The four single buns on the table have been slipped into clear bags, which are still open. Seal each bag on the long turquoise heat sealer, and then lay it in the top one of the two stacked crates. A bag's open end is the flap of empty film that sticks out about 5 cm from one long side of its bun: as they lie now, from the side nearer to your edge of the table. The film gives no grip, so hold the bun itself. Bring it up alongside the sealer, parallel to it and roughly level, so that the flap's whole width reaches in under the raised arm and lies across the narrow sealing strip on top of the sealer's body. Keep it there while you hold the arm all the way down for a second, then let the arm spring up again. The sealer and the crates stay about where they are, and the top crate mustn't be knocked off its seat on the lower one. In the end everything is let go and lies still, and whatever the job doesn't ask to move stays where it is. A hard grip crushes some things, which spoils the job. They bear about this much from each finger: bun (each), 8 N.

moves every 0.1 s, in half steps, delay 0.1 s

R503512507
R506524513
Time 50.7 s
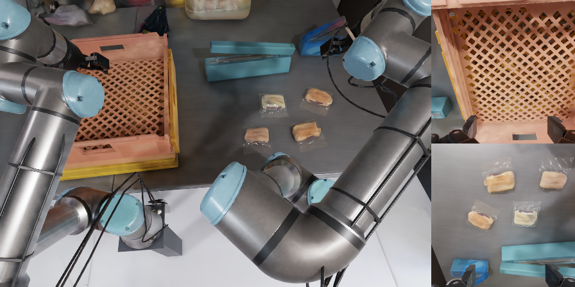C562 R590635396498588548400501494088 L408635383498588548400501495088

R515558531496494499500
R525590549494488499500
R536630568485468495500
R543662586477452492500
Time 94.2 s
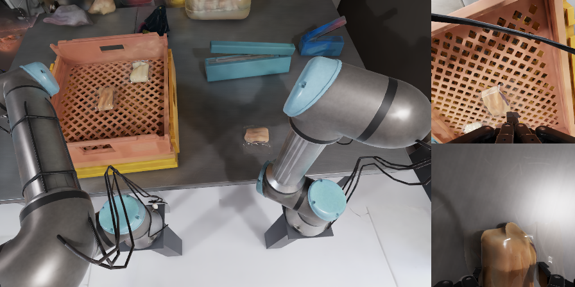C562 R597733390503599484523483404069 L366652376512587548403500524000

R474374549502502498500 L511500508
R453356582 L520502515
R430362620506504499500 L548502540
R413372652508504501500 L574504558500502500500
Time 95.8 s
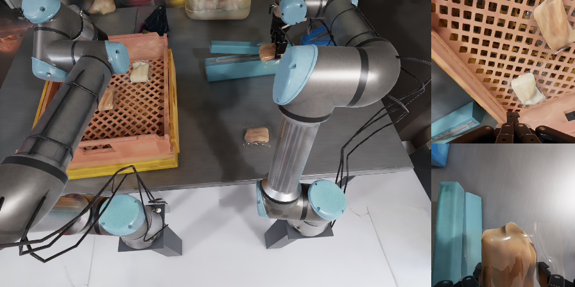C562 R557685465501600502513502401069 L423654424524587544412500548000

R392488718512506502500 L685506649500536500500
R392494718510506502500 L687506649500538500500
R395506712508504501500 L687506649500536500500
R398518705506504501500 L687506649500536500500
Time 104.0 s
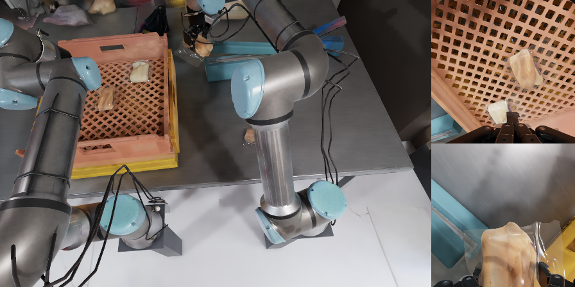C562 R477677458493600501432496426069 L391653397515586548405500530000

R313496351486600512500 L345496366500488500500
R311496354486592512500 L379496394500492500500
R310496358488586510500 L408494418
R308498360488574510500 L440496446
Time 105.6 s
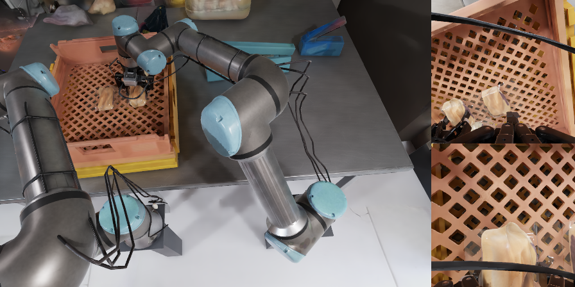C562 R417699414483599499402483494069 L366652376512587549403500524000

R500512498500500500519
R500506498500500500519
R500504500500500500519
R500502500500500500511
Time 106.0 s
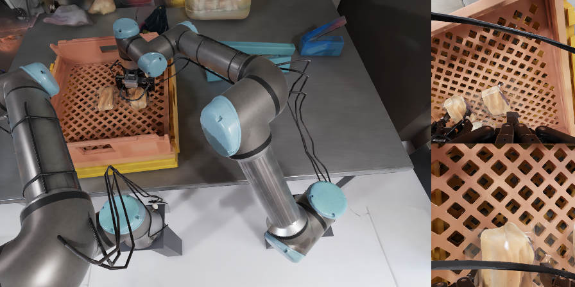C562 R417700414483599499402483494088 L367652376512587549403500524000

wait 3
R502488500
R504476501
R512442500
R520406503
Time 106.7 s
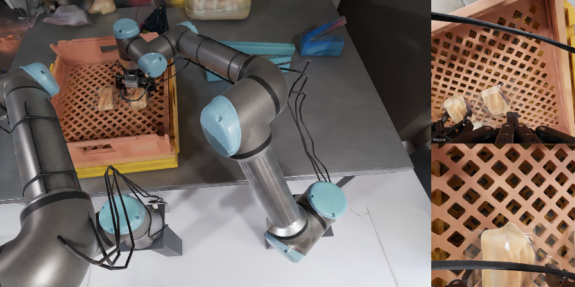C562 R418700413483599498402483494087 L367652376512587549403500524000

R551372498
R582350493
R627372478502490500500
R664400465502482500500
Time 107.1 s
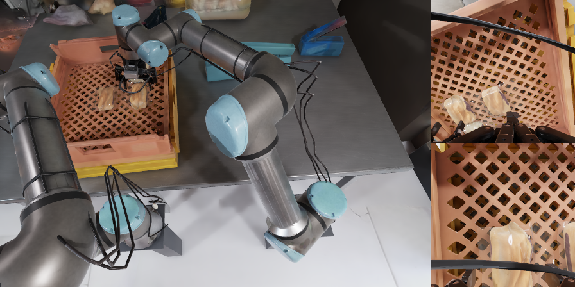C562 R424685413483599498402483494087 L367652376512586549403500524000

R694438454500464500500
R709466446500450500500
R718490442500432500500
R722506440500418502500
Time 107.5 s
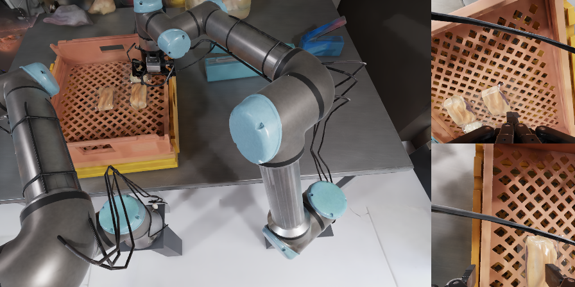C562 R447678408484599496404483479087 L367652376512586549403500524000

R720528440500404502500
R718544440500396502500
R712566443500388502500
R707584446500384500500
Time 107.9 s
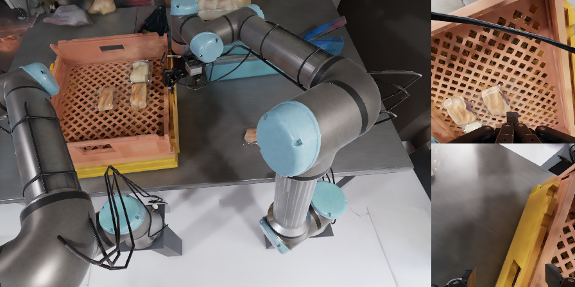C562 R474682401486599490420483443087 L367652376512586549403500524000

R701600449500384500500
R694612452500384500500
R690620453500392500500
R688626453500396502500
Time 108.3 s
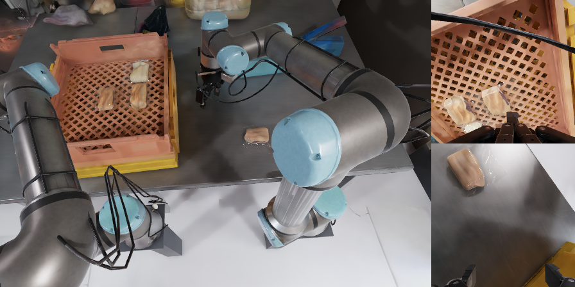C562 R497695396493599485456483412087 L367652376512586549403500524000

R685628455500410502500
R685628455500420502500
R668616460500440500500
R652604464500456500500
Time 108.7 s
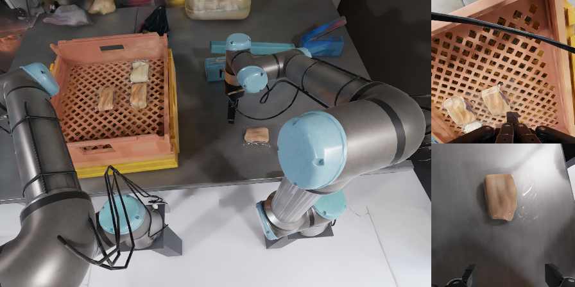C562 R520711390498598483491483402087 L367652376512586549403500524000

R618582470500472500500
R591562478500484500500
R559538485500490500500
R536522492
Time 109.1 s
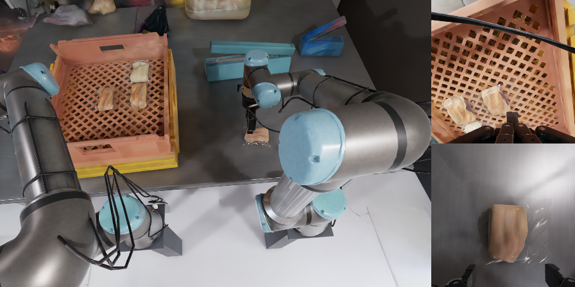C562 R533720387500598482502482402087 L367652376512586549403500524000

R519510497
R510504500
R504500501
hold
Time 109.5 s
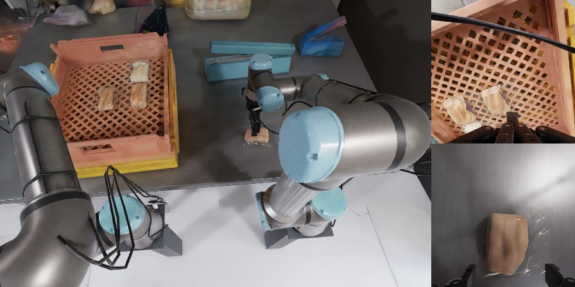C562 R535722386501598482503482402087 L367652376512586549403500524000

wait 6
R506510499500502500500
R512518498
R527540496500506500500
R538560492500508500500
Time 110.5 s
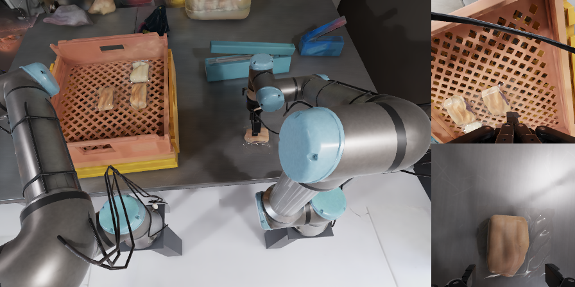C562 R536723387501598483503483402087 L367652376512587549403500524000

R536570492500508500500
R530572489500506500500
R520564489
R512558490
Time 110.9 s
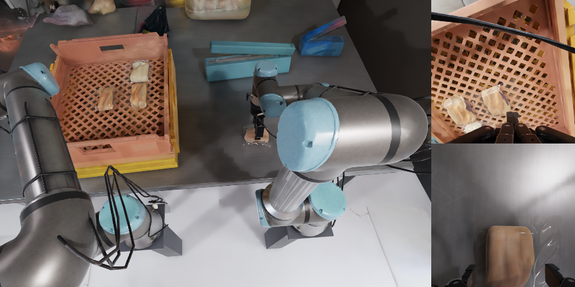C562 R540730386500599483500483401087 L367652376512587549403500524000

R505540493500502500485
R503524494500500500485
R501510496500500500478
R501502496500500500478
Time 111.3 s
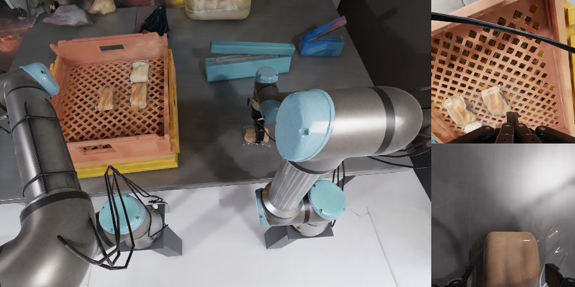C562 R541735385500599483499483401084 L367652376512587549403500524000

R500500498500500500485
R500498498500500500493
hold
hold
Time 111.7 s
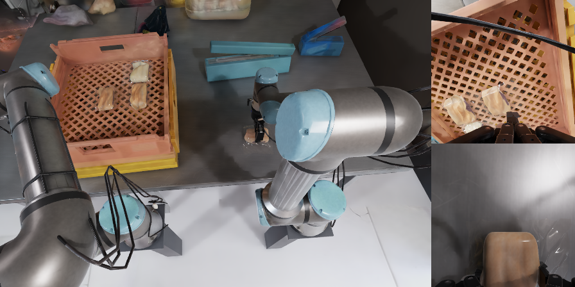C562 R541735385500599483499483401066 L367652376512587549403500524000

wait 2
R500490498
R500476500
R499442506
R500408514
R498376550502498500500 L509500508
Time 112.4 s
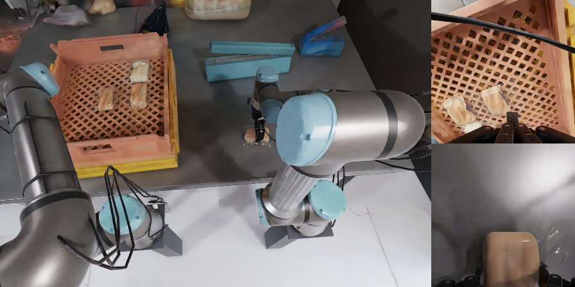C562 R541731385500599483499483401066 L367652376512587549403500524000

R495354582504498501500 L520500515
R494358627506496501500 L546500540500502500500
R491368661510496502500 L571500560
R491380685512494500500 L607502588500506500500
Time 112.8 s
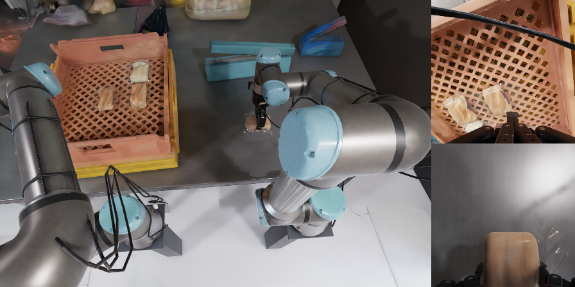C562 R541714395500599485500485401066 L370652379512587548403500524000

R490390701512494500500 L634502611500508500500
R489396709514492500500 L656502628500514500500
R489398711516490501500 L670502639500518500500
R488402713516490501500 L677504646500522500500
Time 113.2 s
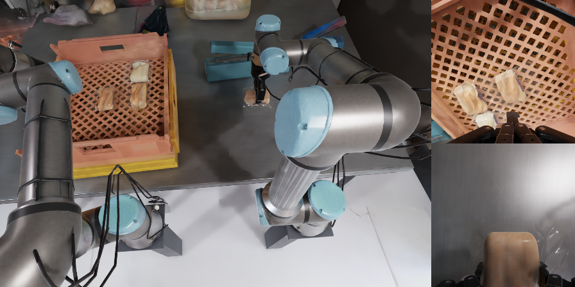C562 R539701419500599490503490401066 L386653392514587548404500528000

R488404715518490501500 L681504648500524500500
R487414719518490501500 L682502651502528500500
R487422723518490501500 L684502651502530500500
R486438727518490501500 L684502651502532500500
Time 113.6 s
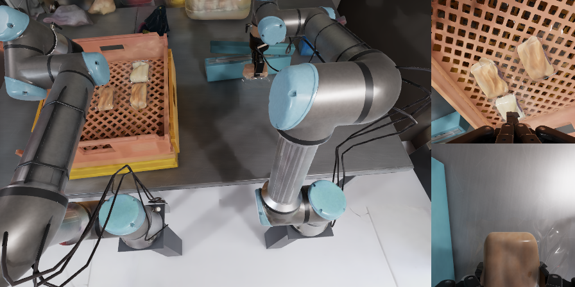C562 R538690445500600497507497400066 L407654410519587546408500538000

R486452729516490501500 L687502649502534500500
R483468732514492502500 L687502649500536500500
R483480732514492502500 L687502649500536500500
R483488734512494502500 L684502651500536500500
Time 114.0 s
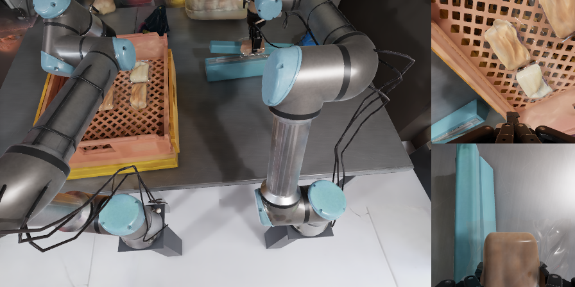C562 R536684472500600504511504401066 L428654428525587543414500551000

R483492734510494502500 L686504651500538500500
R483512718508496501500 L684504651500536500500
R486530704506496501500 L687504649500536498500
R488570652498498500500 L687512647500534498500
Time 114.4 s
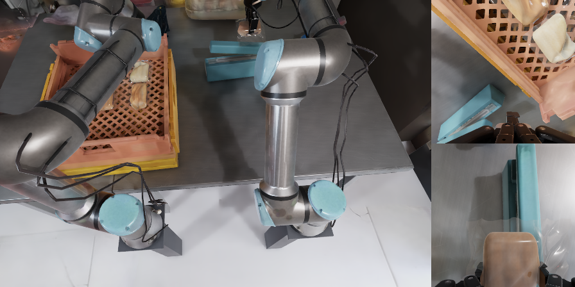C562 R534683497499600508513508401066 L447654444531587539421500562000

R491604608490498498500 L687520645500532498500
R494632564482500497500 L684540639502530500500
R497648534476500496500 L683560633502528500500
R499638506478500497500 L676590617502524500500
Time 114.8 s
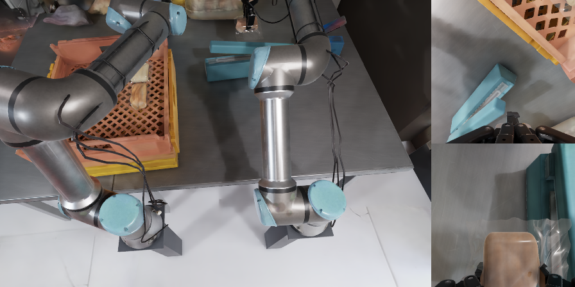C562 R533695513500600504514504401066 L472658464536587534431500573000

R500624486480500497500 L669612606500520500500
R504598464474500496500 L647624584500514500500
R507576446466500495500 L627628565500510500500
R507556442466500497500 L596608546500506500500
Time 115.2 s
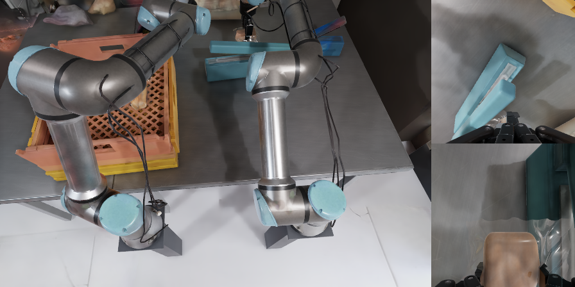C562 R534709510501600494514494401066 L491671476539587531437500578000

R507538444470500497500 L570586531
R505524458478500497500 L545556519
R502516472486500498500 L529532511
R500510486492500499500 L515516506
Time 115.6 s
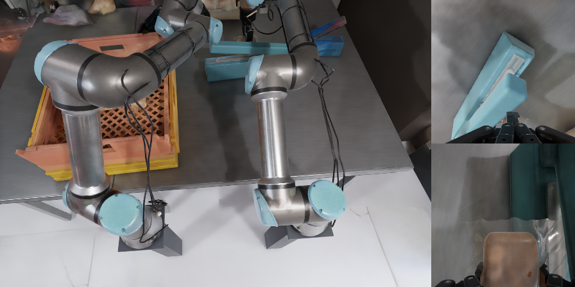C562 R535713504503598482513482403066 L499681479539587530438500579000

R499508494 L510506504
R498506498 L506502503
R498504500
R498504500
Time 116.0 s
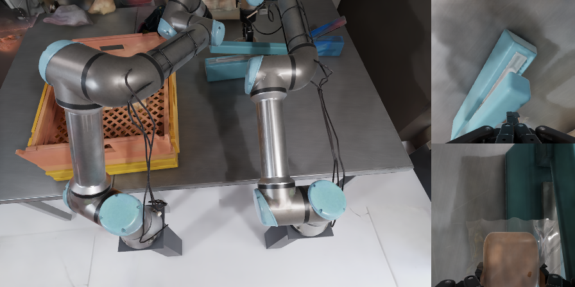C562 R535713503503598480513480403066 L500682480539587530438500579000

L498496500
L496496499
L496498499
L496498497
L496498497
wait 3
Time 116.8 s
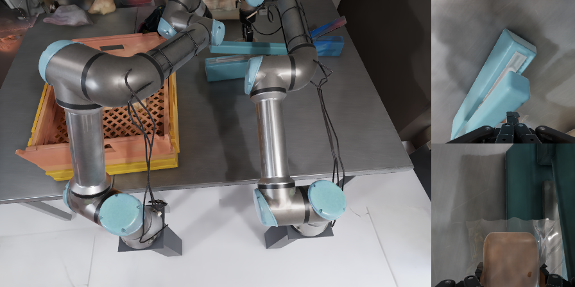C562 R534714503503598480513480403066 L500682480539587531438500579000

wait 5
L502510502
L500522502
L498550502
L496580501
L494600499
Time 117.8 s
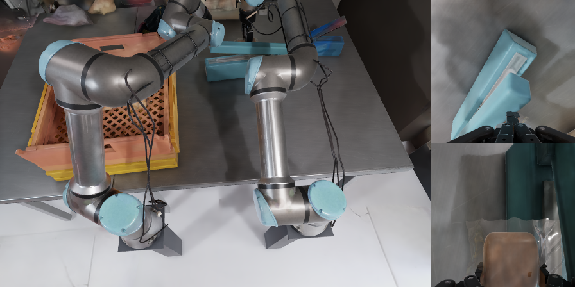C562 R534714503503598480513480403066 L500685480539587531438500579000

L492612499
L492600499
L494584499
L496562499
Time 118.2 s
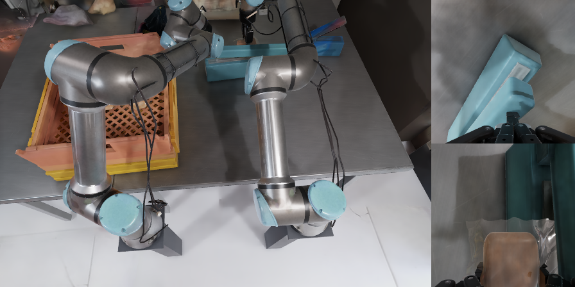C562 R534713503503598480513480403066 L499696480539587531438500579000

L496546499
L498532500
L498522500
L498514500
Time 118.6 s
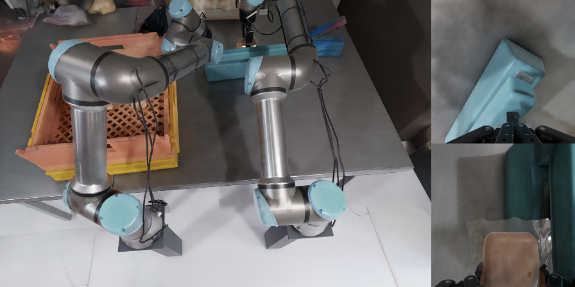C562 R534713503503598480513480403066 L499701479539587531438500579000

L500510500
L498508500
L498508500
L498508498
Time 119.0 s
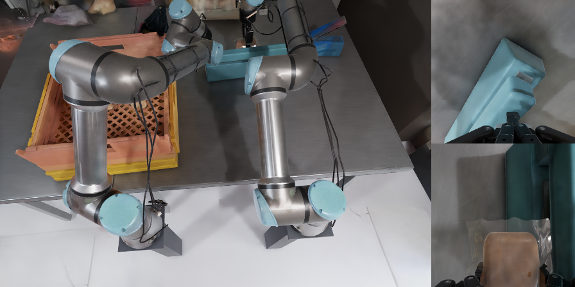C562 R534713503503598480513480403066 L499701480540586531438500579000

L498508498
L498508498
L498508498
L498508498
L498508498
L498508498
L498508498
L498508498
L498508498
L498508498
L498508498
L498494498
L500482498
L502442498
L506404499
L498348498
L489308494
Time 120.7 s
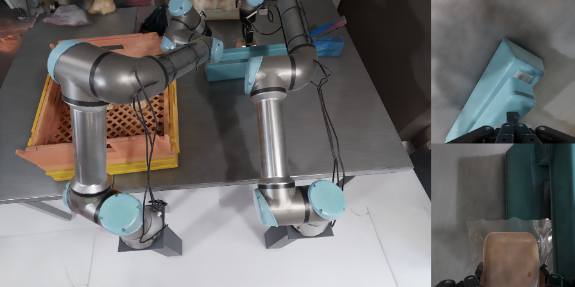C562 R534713503503598480513480403066 L499695479539587530438501579000

R498496512506500501500 L457292475502496500500
R498492526512500502500 L430286458502494500500
R494476550526500504500 L394310430502488498500
R489456569539500506500 L367334408502484498500
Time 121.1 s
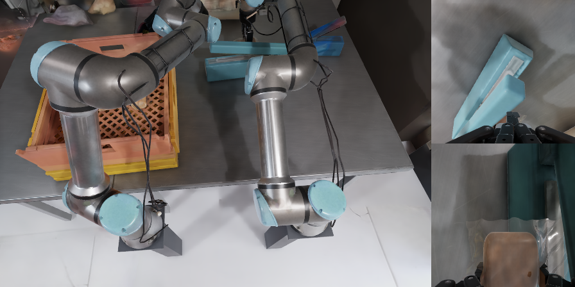C562 R534714505502599483513483402066 L493672476539587531437500578000

R488412561539500506500 L342378384500480498500
R488374547538500506500 L327416367500476500500
R486330524536500504500 L319446356500472500500
R485298506534500503500 L313466351500470500500
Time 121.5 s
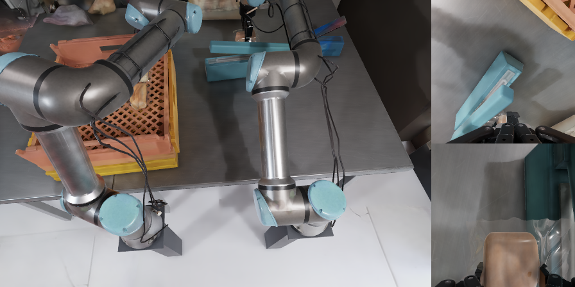C562 R533703512500600499514499401066 L475658463536587534431500572000

R456310460526502504500 L312478348500468500500
R426332419518504503500 L310484346502466500500
R394382378510514504500 L310486346502464500500
R370426348503522505500 L310488346502464500500
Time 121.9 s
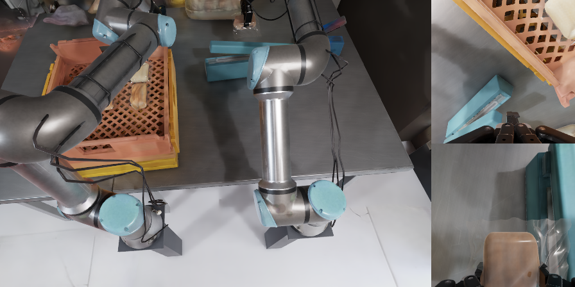C562 R528682507499600509512509401066 L452656445531587539422500562000

R357458329497534504500 L310488346500462500500
R351478318495544505500 L310490346500462500500
R348490314493556507500 L310490344500462500500
R346494311491566509500 L310490344500464500500
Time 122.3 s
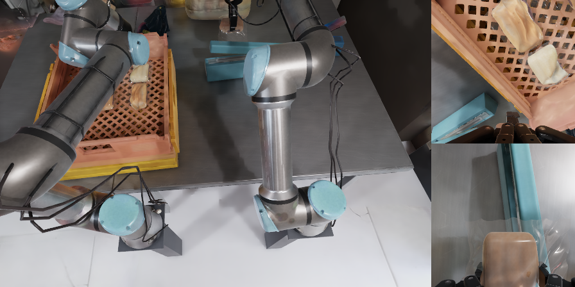C562 R510677487498600508498508400066 L429654427525587543413500549000

R344496309489576508500 L310490344500466500500
R344496309488582510500 L310490344500468500500
R344498309486588510500 L312490344500470500500
R344498309486592512500 L312490344500472500500
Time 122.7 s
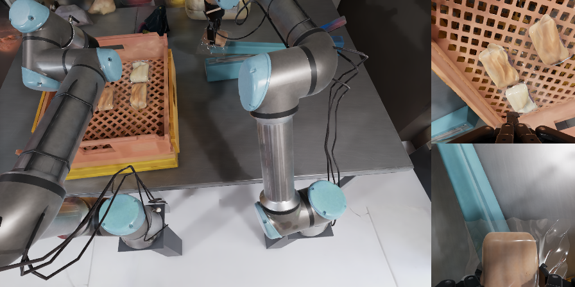C562 R492677465497600504466503406066 L406654408518587546407500537000

R344498311486596512500 L314490345500476500500
R344496311486596512500 L314490345500480500500
R344496311486596512500 L331490355502484500500
R344496311486594512500 L345492368502488500500
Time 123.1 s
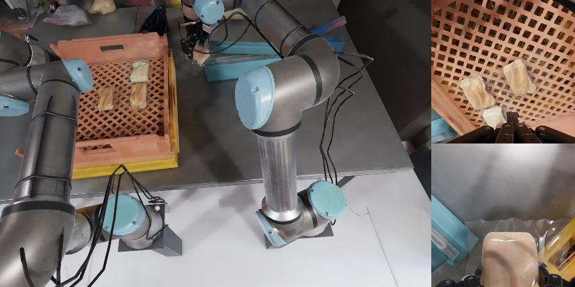C562 R473677442493600500432495426066 L383653390514587548404500527000

R344496309486592512500 L379492396502492500500
R344496309486588510500 L407492420
R344496309486580510500 L439490448
R344496311489574508500 L464494470
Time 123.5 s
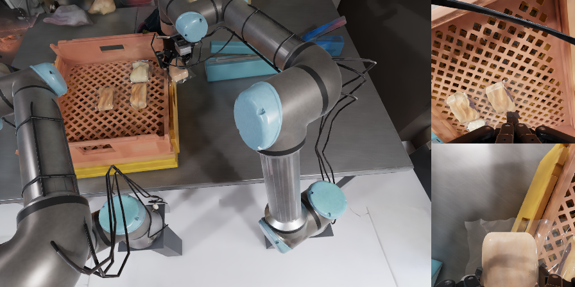C562 R457677423488599499412489453066 L370653379512587548403500524000

R344496311491562509500 L480494483
R346496311491554507500 L491494492
R351522316493540505500 L497494495
R356548323495530505500 L498494498
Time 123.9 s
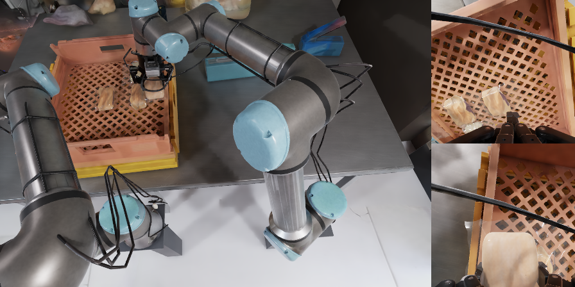C562 R436677398484599498403484482066 L366652376512587549403500524000

R387586360497518504500 L500494500
R417620396498510502500 L500496500
R450618433
R472610461
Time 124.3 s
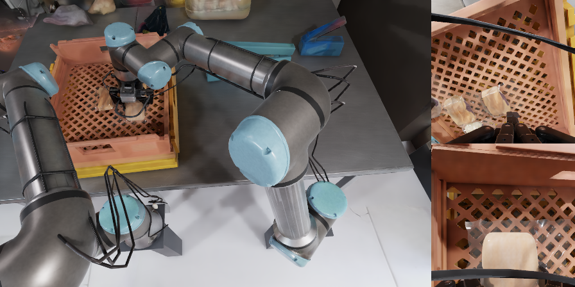C562 R423686383483599498402483489066 L366652376512587549403500524000

R487588480
R494570489
R497550495
R499534496
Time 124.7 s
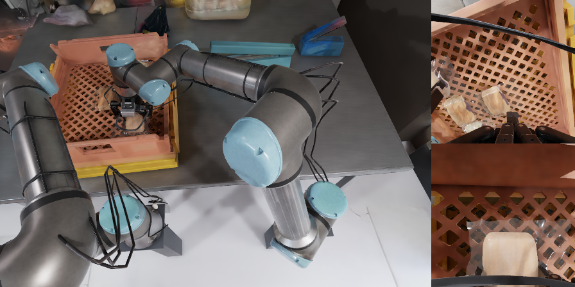C562 R421698380483599498402483489066 L366652376512586549403500524000

R498520498500500500522
R498510498500500500522
R500506498500500500522
R500502498500500500522
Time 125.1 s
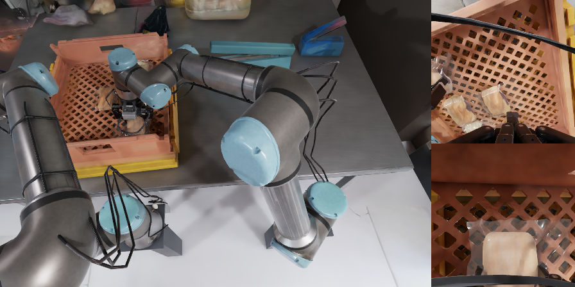C562 R421700380483598498402483489074 L366652376512586549403500524000

R500502498500500500514
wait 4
R502488500
R504476501
R508444501
R512410502
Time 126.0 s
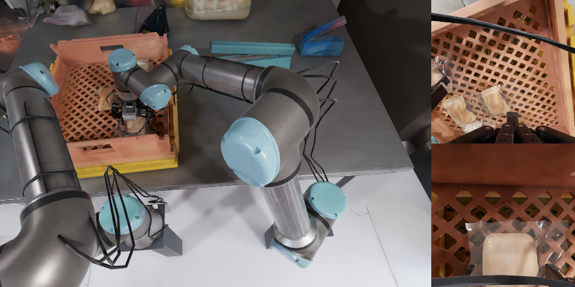C562 R421699379483599498402483489087 L366652376512586549403500524000

R534374514
R555346523
R596356548
R629374567
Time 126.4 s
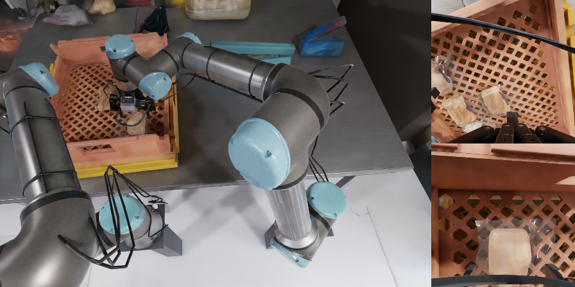C562 R425687381483599498402483489087 L366652376512586549403500524000

R657406584
R675432597
R686454601
R692464606
